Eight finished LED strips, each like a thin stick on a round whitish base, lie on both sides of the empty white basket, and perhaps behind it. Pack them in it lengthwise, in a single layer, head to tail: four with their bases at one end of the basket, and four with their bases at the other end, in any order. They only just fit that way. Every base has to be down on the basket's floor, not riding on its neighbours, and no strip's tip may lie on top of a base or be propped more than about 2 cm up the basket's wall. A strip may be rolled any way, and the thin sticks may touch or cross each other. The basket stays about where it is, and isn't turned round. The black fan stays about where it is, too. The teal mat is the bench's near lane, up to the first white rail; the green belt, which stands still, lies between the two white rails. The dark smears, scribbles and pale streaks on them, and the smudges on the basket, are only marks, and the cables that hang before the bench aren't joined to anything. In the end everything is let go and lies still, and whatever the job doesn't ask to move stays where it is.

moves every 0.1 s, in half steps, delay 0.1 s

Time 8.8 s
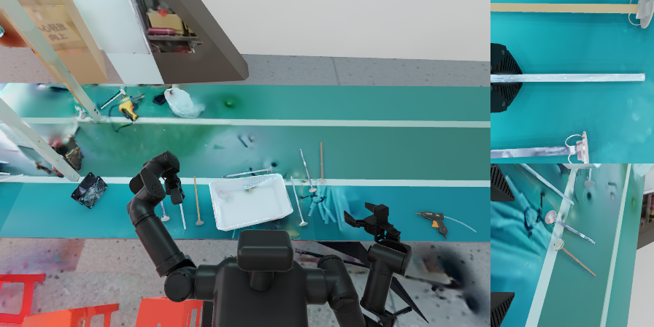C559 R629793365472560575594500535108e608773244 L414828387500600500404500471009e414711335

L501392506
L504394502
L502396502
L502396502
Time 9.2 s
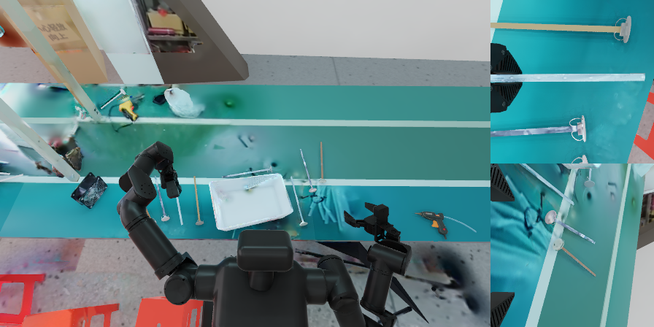C559 R629793365472560575594500535108e608773244 L414808387500600500404500471009e411700332

L500436502
L498478502
hold
hold
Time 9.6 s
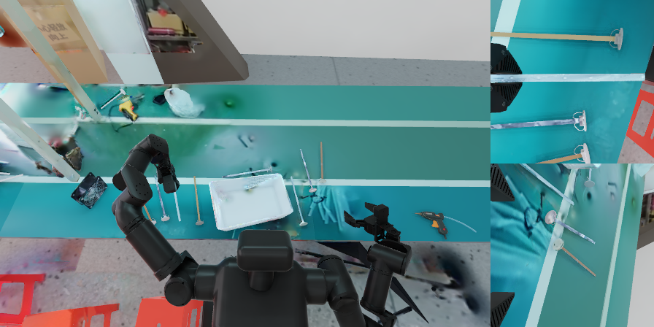C559 R629793365472560575594500535108e608774244 L414797388500600501404500471009e411695329

hold
R497502506e500502504
R489504523501502506500e502506514
R478508546504502513500e502512531
R463512568506502517500e504516547
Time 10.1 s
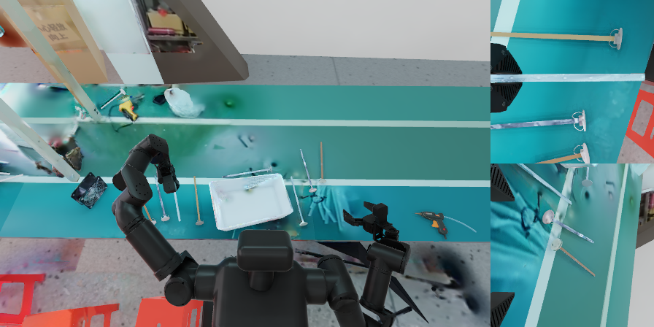C559 R627794370470558576594503534108e608775248 L414797388500600500404500471009e411695329

R451518589505504521500e504518561
R435520603503504525500e506518577
R422522611499502524500e507516590
R409522616495500522500e508510600
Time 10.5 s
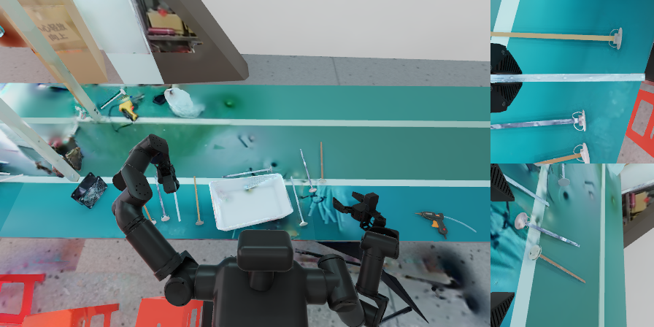C559 R618798386466552578594516531108e609777258 L414797388500600500404500471009e411695329

R399522614491498521500e507504606
R394522610488498517500e506496610
R393524601483498510500e506486612
R396526588479496503500e504476611
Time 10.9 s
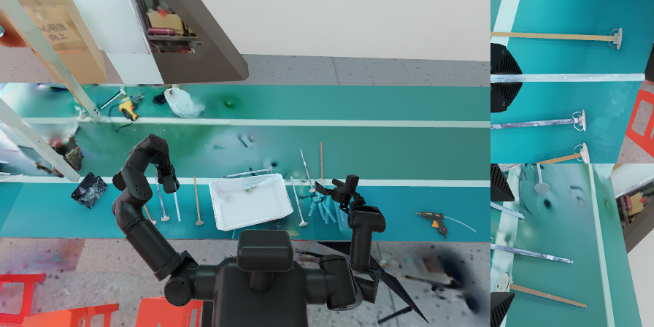C559 R598805408460553575591530527108e610778279 L414797388500600500404500471009e410695329

R408526571478496495500e505468607
R426526557477496489500e505460601
R446524544476498483500e506452597
R472522533475500477500e505446589
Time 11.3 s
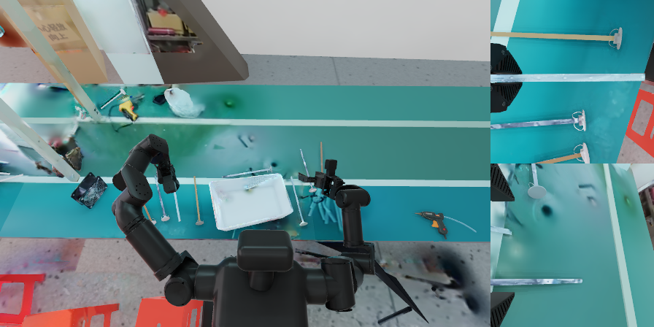C559 R581812420461567564592531523108e611771299 L414797388500600500404500471009e410695329

R493516521477500473500e506444581
R516510516479502471500e505442569
R533504510481504471500e507444559
R542498505483504472500e506448549
